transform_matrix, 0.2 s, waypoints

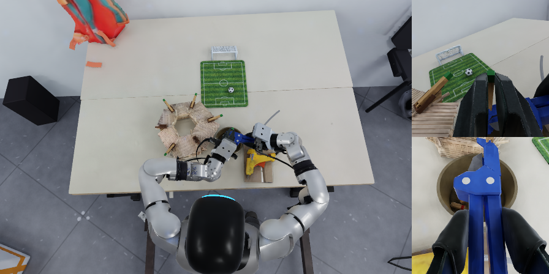R 339 -94 81, 17 79 -58, 98 -21 0, 28. L 344 -32 149, 93 -36 -7, -37 -90 -23, 6. Camera 26 35 998, 32 2 -95, 6 -100 0
right matrix: 0.125 0.977 0.174 0.339 0.568 -0.214 0.795 -0.094 0.814 0.000 -0.581 0.081; gripper: 0.028
left matrix: -0.020 -0.371 0.929 0.344 -0.239 -0.900 -0.364 -0.032 0.971 -0.230 -0.071 0.149; gripper: 0.006

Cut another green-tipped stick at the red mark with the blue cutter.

right matrix: 0.127 0.972 0.199 0.344 0.571 -0.236 0.786 -0.097 0.811 0.014 -0.585 0.081; gripper: 0.000
left matrix: -0.164 -0.457 0.874 0.335 -0.334 -0.808 -0.485 -0.034 0.928 -0.372 -0.020 0.150; gripper: 0.000
